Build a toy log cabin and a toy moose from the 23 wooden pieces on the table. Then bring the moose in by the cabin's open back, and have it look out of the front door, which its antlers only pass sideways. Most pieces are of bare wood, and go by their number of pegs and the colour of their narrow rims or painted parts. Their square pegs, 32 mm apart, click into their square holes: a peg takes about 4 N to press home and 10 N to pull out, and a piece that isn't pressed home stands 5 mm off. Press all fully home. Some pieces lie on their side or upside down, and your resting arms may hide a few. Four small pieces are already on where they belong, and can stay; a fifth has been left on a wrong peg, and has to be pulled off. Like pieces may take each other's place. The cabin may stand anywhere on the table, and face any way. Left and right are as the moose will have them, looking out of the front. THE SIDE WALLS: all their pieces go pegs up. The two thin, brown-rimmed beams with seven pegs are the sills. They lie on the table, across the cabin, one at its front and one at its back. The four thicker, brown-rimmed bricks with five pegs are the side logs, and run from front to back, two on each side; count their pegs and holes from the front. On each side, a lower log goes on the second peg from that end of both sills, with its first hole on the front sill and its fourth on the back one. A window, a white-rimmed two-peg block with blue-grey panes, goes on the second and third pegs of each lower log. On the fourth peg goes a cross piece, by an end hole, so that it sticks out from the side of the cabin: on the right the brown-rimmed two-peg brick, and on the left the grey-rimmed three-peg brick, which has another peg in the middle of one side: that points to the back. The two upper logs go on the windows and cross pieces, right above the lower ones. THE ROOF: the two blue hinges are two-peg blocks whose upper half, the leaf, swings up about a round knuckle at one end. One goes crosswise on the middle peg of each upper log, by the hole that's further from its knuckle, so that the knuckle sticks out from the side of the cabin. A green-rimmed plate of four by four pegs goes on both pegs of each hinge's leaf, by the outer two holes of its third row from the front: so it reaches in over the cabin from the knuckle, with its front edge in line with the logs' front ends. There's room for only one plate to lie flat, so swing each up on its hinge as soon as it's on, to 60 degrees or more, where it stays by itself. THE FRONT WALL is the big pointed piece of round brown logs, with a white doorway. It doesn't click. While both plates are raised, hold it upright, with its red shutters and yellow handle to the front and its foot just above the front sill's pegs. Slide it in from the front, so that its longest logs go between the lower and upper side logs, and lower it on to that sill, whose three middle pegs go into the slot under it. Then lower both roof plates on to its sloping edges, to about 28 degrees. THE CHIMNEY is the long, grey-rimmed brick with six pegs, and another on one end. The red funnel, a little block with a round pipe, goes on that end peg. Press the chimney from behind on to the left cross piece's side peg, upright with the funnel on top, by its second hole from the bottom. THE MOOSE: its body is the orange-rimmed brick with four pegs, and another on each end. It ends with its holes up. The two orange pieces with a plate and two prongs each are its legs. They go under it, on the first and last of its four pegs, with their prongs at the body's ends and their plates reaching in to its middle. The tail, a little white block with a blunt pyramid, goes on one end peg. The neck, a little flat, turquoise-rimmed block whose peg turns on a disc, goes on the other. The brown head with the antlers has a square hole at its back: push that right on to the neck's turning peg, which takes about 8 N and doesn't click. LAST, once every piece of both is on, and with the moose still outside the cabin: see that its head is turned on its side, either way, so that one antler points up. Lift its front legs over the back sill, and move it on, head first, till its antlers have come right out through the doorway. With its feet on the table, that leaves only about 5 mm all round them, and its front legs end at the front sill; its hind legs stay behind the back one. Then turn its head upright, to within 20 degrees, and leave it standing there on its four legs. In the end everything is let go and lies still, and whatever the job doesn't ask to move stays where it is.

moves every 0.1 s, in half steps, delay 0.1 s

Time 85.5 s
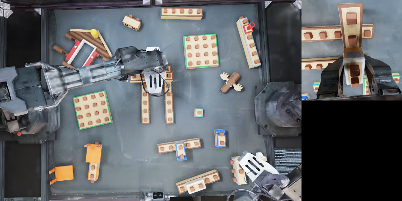C586 R580679212500600501573501432044 L506700287498600498495501600031

L512476497
L512476499
L512476497
L512476497
L508480496
